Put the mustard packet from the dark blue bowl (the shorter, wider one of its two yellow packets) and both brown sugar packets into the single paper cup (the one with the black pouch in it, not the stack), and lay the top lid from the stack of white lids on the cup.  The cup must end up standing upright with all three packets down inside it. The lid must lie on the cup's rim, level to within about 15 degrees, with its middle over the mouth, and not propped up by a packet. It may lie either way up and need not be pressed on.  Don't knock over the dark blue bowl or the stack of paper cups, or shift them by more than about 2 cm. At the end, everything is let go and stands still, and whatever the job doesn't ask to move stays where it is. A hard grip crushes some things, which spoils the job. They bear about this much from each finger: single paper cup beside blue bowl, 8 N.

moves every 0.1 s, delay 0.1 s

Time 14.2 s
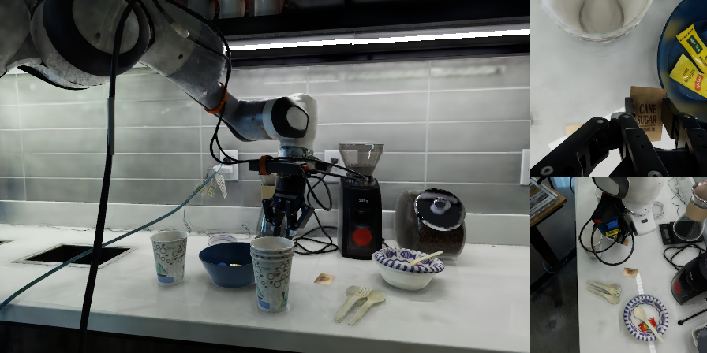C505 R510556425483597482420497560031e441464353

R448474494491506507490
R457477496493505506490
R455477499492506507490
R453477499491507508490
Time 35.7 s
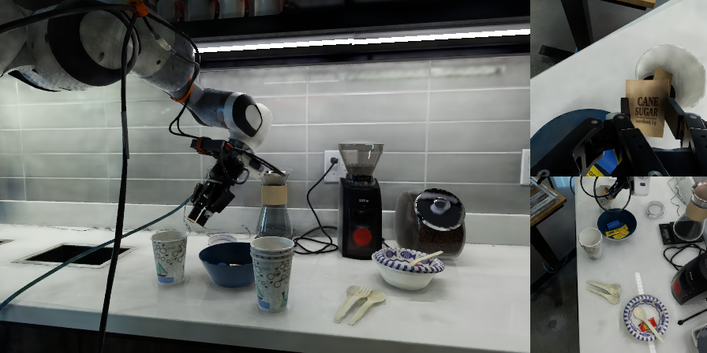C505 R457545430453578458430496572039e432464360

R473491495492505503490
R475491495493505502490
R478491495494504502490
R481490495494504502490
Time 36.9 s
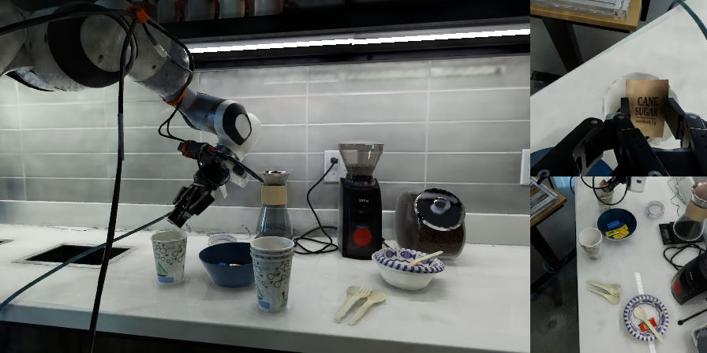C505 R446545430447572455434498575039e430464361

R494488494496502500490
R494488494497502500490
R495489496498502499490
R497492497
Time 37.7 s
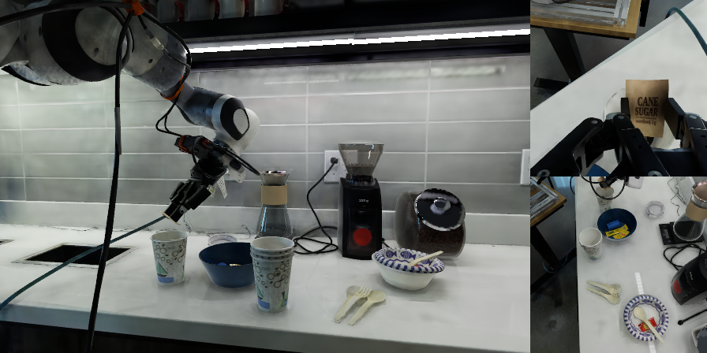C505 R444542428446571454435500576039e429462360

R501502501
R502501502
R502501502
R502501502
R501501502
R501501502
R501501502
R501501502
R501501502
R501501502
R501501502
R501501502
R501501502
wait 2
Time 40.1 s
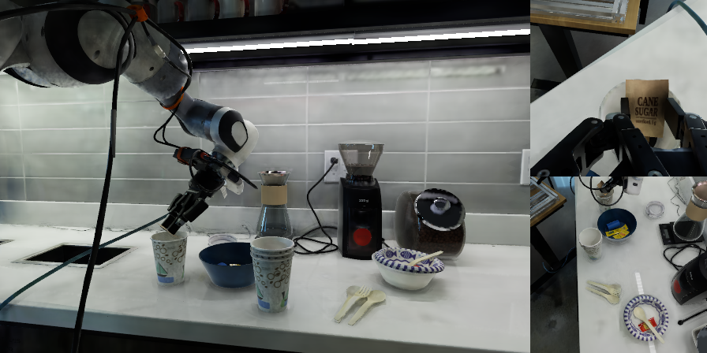C505 R443550428446570454436500577039e430463361

R499510496
R500510496
R500510496
R500509495
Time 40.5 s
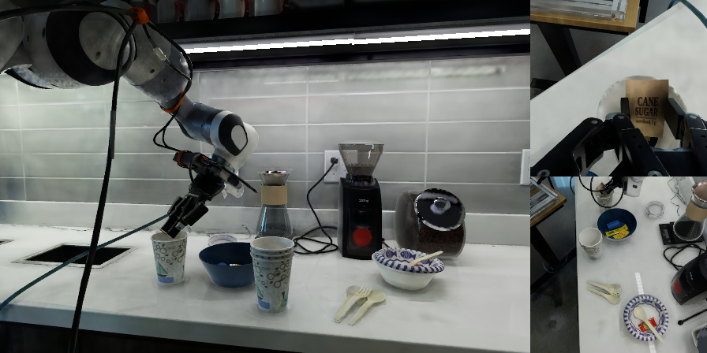C505 R443552428445570454436500577039e430464361

R500506495
R500505495500498500514
R500503495500498500507
R500503495500499499507
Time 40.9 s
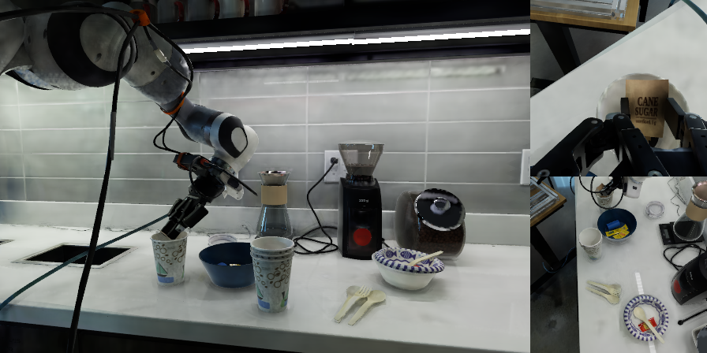C505 R442553428445570454436500577044e430464361

R500503496
R500502496
R501499496
R501498497
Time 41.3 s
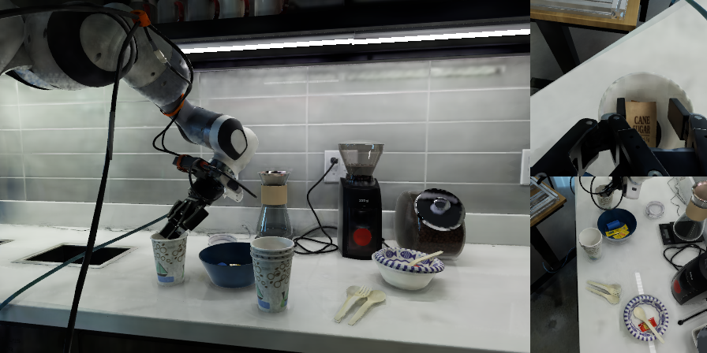C505 R442554427445570454436500576045e430464361

R501497498
R500497498
R500498499
hold
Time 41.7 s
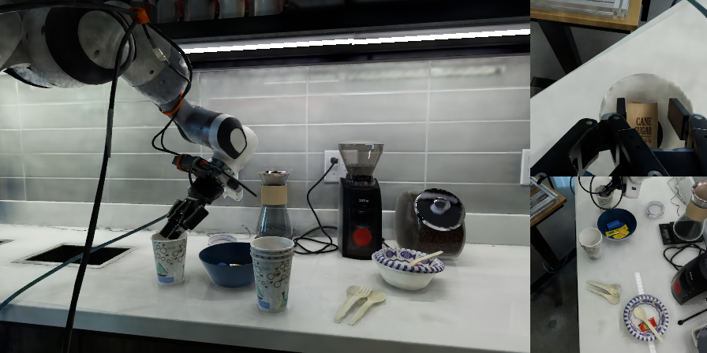C505 R442553427446571454435500576045e430463361

hold
hold
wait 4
R504487502501498500500
R508473502502496499500
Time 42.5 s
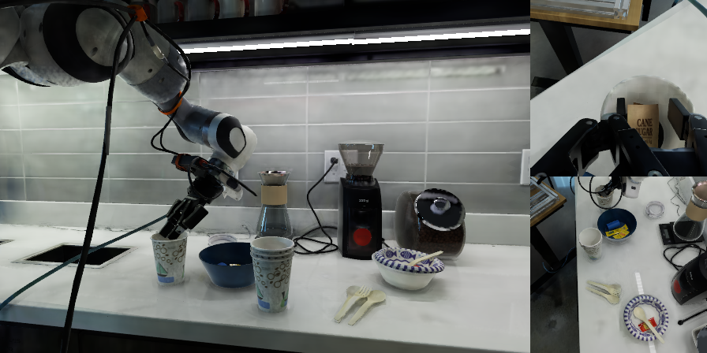C505 R442553427447571454435500576045e429462360

R516473504506489497495
R521476505508484495495
R525484505510480493492
R526492507511479493500
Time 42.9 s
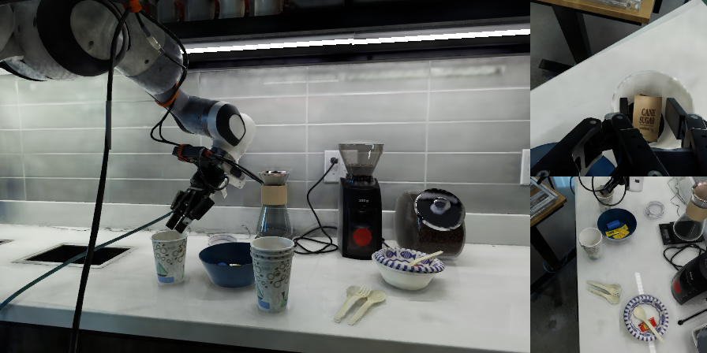C505 R449547427457577453425499566040e427460359

R528498509512478493492
R528500509512478493500
R530504507512478493493
R530505506512478493500
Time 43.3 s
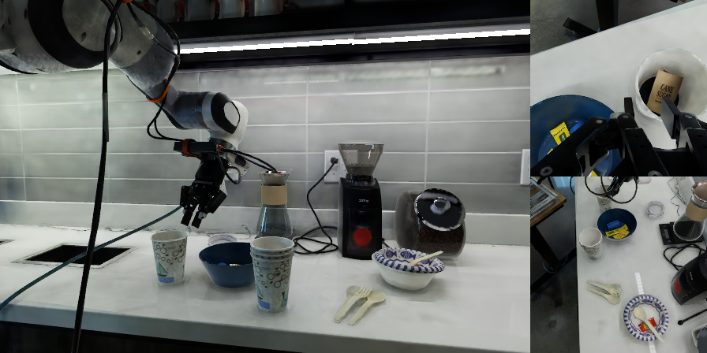C505 R459547431475586456412499547032e425458358

R531508506512478493493
R532510506512478493500
R527510504512479493500
R523509502512479493500
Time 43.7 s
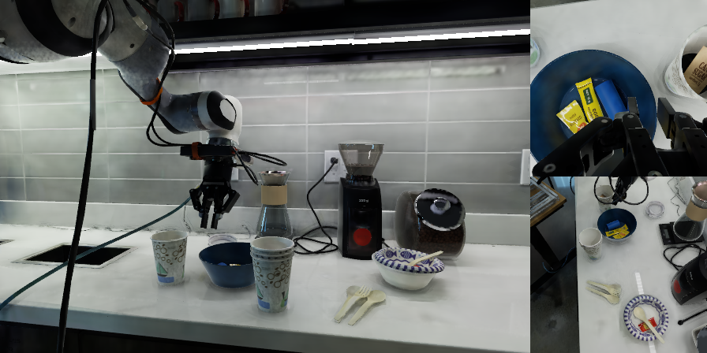C505 R470550434493593464403503525025e424454355

R519509500512479493500
R517508499512478493500
R516508498512478493500
R516509498512478493500
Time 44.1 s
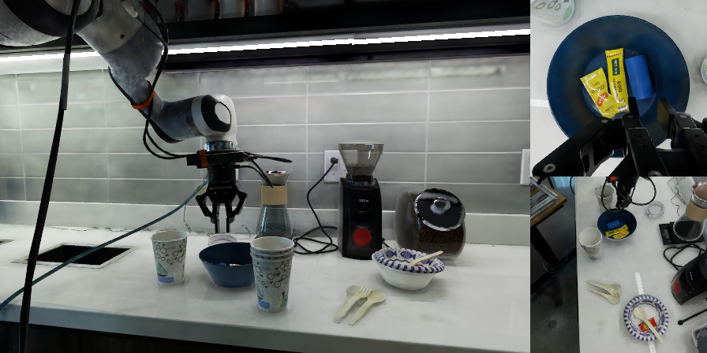C505 R478553436509597476401510503025e422449350

R516510499512479493500
R517511499512479493500
R516511500512480494500
R515509500511482495500
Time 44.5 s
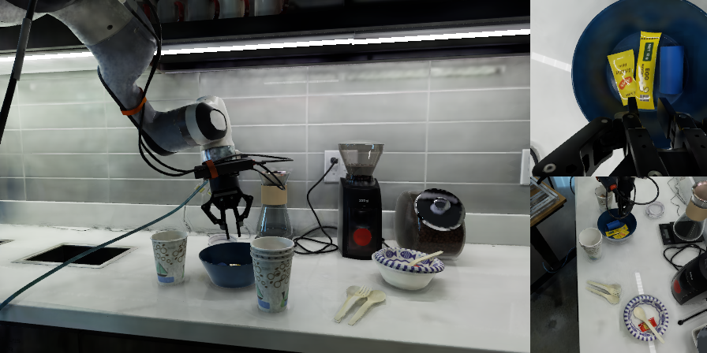C505 R484557438521597492403519482025e421445345

R512507500509485496500
R510505500507488496500
R507504501506490497500
R506503501505492498500
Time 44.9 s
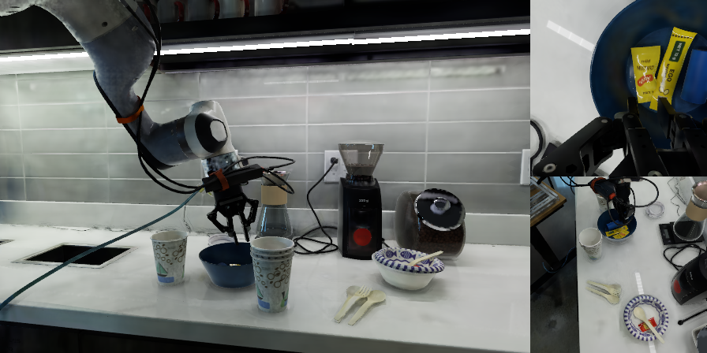C505 R488560438526596503408526470025e421444342

R506503502505493498500
R507502502505493498500
R508502502504493498500
R506501500503496499500
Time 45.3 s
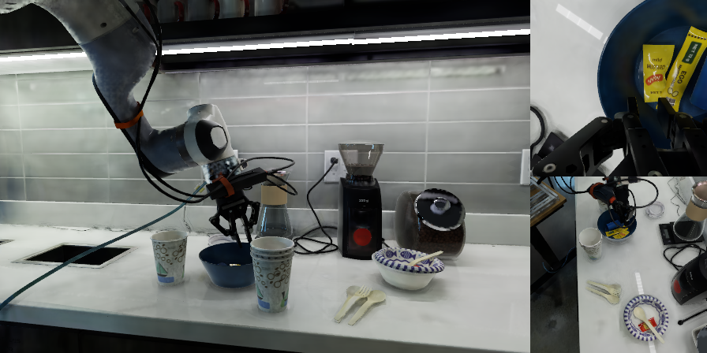C505 R490562438528595510412530464025e422443341

R503500500
R502498501
R501498501
R501497501
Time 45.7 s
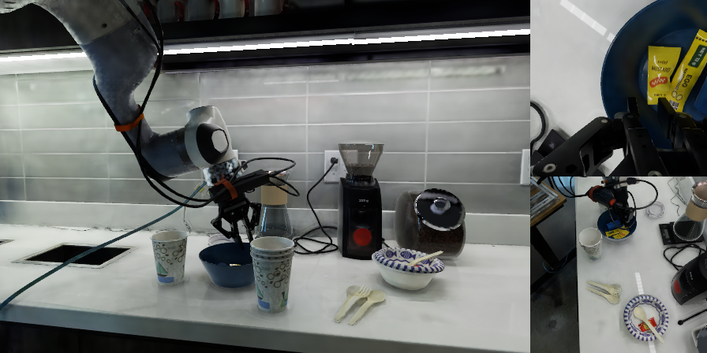C505 R491562438529595511413531462025e422443341

R501498501
R500498501
hold
hold
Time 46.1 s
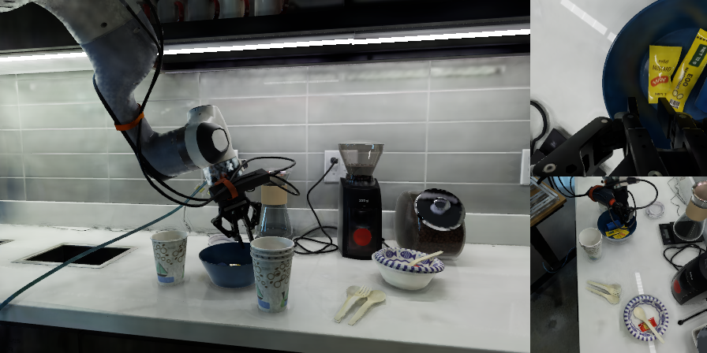C505 R491561438528595512412531463025e422443341

hold
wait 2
R503511497
R505522495
R507532493500499500500
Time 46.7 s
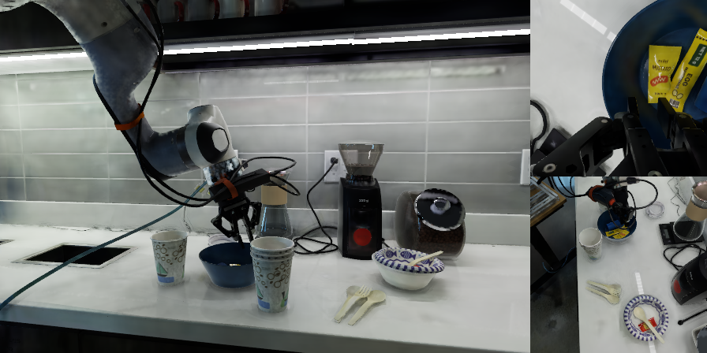C505 R491562438528595512413531462025e423444341

R509538494
R508533496
R507529498
R506524500
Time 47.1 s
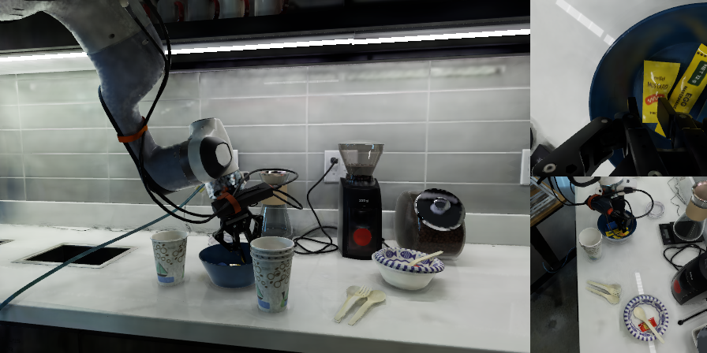C505 R492571435527595512413530461025e425446342

R505518502
R503515501
R501513501
R498511500
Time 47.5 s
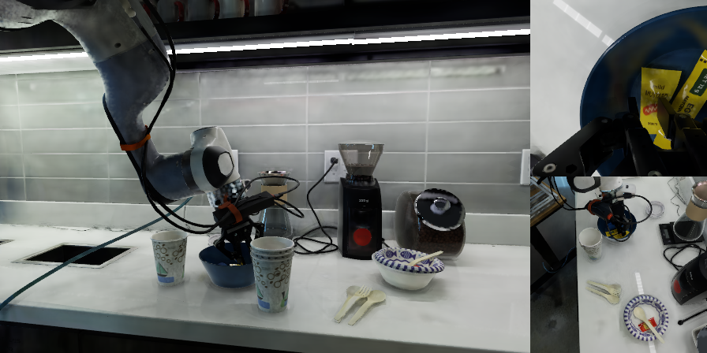C505 R493575434527595512413530461025e427447343

R496509499
R497508500
R499508501497501506500
R501509502494501512500
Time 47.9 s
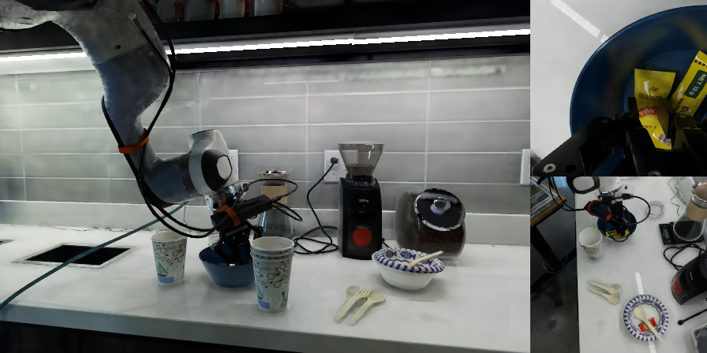C505 R491576434527596512413529461025e428448344

R502510503491500519500
R506511506490500522500
R506511509493500517500
R505511511496500511500
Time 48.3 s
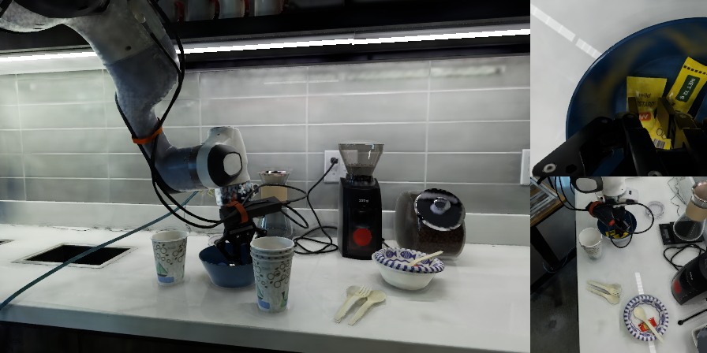C505 R492577432510599504409511460025e431449344

R501512510498499506500
R498510509499499504500
R497508507499500504475
R498506505499500503475
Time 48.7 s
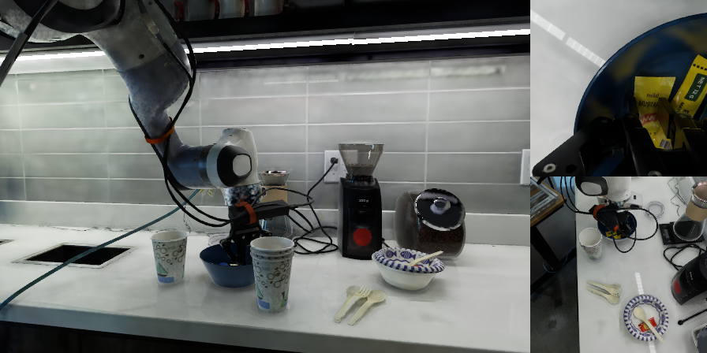C505 R492578433507600503409508460022e434452345

R500505504499500503478
R499507502499500502488
R499506501
R499506501
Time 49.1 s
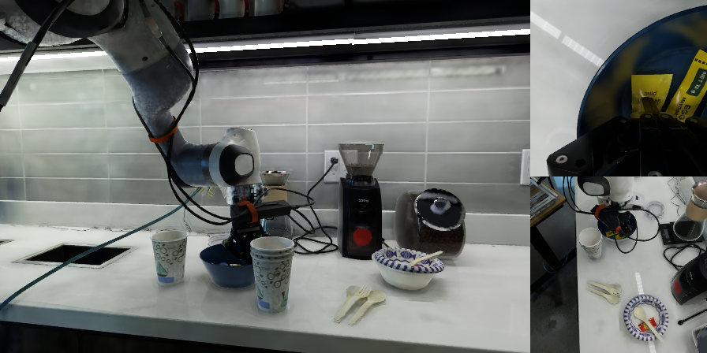C505 R492578434505600502409506460000e434453346

R499506500
R498506500
R498506500
R498506500
R498506500
R498506500
R498506500
R498506499
R498506499
R498506499
R498506499
R498506499
R498506499
R498506499
R499504500
R500502501
R500502501500500500527
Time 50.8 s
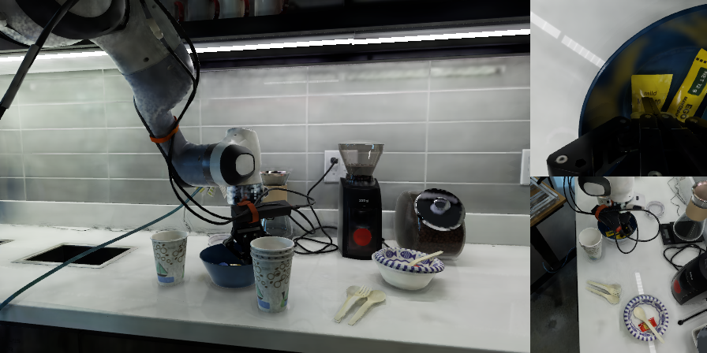C505 R493578435505600502409505460000e435453346

R500502500500500500527
R500503500500500500524
R499503498500500500514
R499502498500500500505
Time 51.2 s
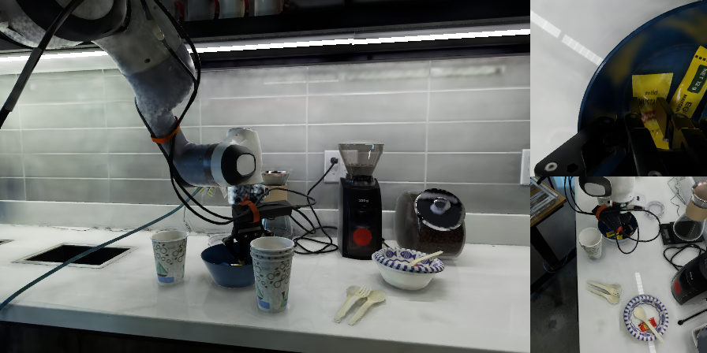C505 R493579435504600502409505460027e435454346

hold
R501496500
R501496500
R501497500
R501497500
R501497500
R501497499
R500499499
R500502499
R500502499
R500502499
R500502498
R500502498
R500502499500500499473
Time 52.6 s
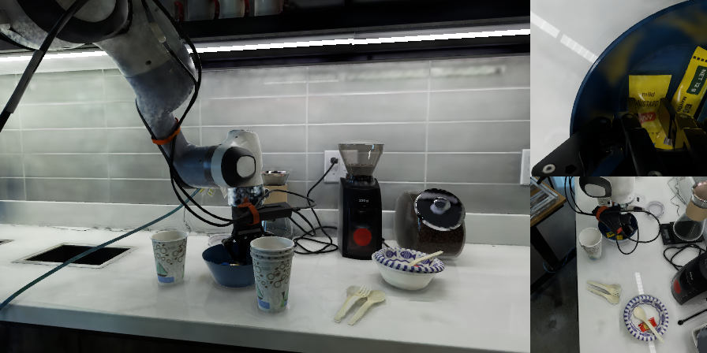C505 R493579435504600502409505460026e435454346

R499502498500500499473
R499502498500500499476
R499502498500500500477
R498502497499500500478
